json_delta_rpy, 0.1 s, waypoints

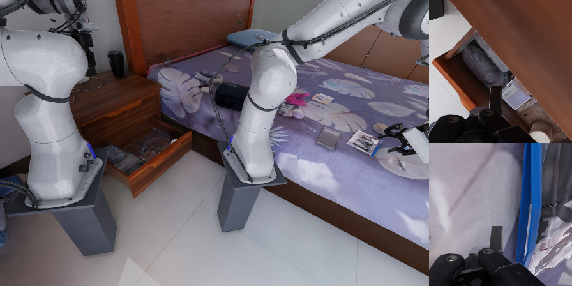R -43 -947 413, 57 -1 -82, 74 44 51, 68. L 463 313 486, -34 -8 -94, 94 0 -34, 66. Camera -524 7 895, 73 -24 -64, -22 -97 12

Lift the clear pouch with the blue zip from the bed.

{"right": {"position": {"x": 12.5, "y": 0.7, "z": -8.6}, "rotation": {"roll": -0.2, "pitch": 0.3, "yaw": 0.5}, "grip": 0.71}, "left": {"position": {"x": 0.5, "y": 0.0, "z": 0.3}, "rotation": {"roll": -0.2, "pitch": 0.1, "yaw": 0.1}}}
